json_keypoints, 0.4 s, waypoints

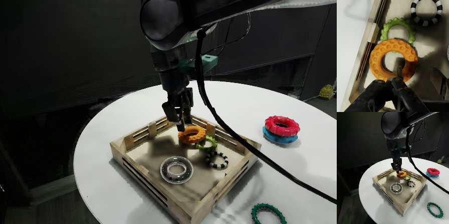R 663 286 76, -21 -10 -97, -51 86 2, 46. Camera 281 549 376, 77 -42 -49, -50 -86 -4
{"arm": {"points": [688.4, 298.1, 192.4, 679.5, 257.2, 75.2, 646.2, 314.0, 76.4]}}

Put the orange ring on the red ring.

{"arm": {"points": [680.0, 293.4, 145.3, 671.7, 253.0, 27.9, 638.4, 310.0, 29.2]}}
